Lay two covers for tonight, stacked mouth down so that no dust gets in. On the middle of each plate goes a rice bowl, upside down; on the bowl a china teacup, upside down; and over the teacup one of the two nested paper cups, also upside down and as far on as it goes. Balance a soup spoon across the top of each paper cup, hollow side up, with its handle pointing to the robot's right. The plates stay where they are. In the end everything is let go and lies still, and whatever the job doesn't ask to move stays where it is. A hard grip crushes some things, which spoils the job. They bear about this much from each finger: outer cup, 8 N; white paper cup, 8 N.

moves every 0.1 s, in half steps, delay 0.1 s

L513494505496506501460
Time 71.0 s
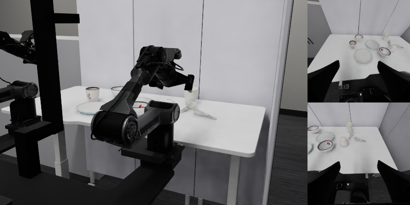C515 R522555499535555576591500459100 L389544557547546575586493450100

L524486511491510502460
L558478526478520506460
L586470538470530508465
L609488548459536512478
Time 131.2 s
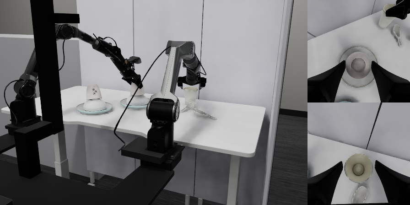C515 R550583625508563577599500490087 L479581616548580537560501420067

L500506498500498502522
L500502500500500502517
L498504500
L498504500
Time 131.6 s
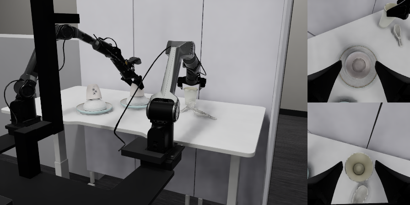C515 R550584625508564576600500490087 L479582616548580537561501421087

L498504500
L498504500
R500500500500500500486 L498504500
R500500500500500500486 L498504500
R500500500500500500492
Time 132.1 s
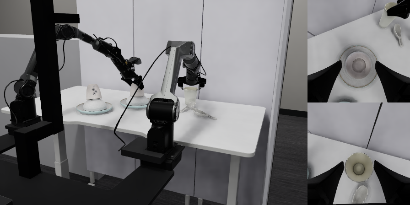C515 R550584625508564576600500490078 L479582616547580537561501420087

hold
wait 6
R500490500 L495492497
R500482500 L491486492
R498460498 L479466483
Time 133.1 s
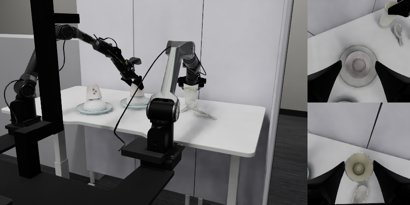C515 R550583625507564576600500490075 L479582616547580537561501420087

R498440498 L466446475
R498420498 L461436472
R500408498 L463438472
R500406498 L473458480
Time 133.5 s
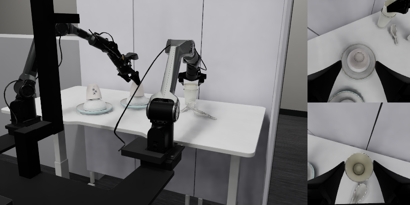C515 R550576625507565576600500490075 L474574613547580537560501420087

R500408498 L482476486
R499418496 L498472500499496494500
R499428496 L509458508500494488500
R499448496 L524416521503488474487
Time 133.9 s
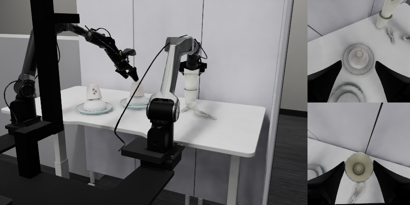C515 R550563625507565576600500490075 L473570611547580537560501420087

R499462496 L538378532506482462487
R496470497504504511500 L541350539504478452492
R496470499508508522500 L539336540502476447500
R481464502510516543500 L531332537499476443500
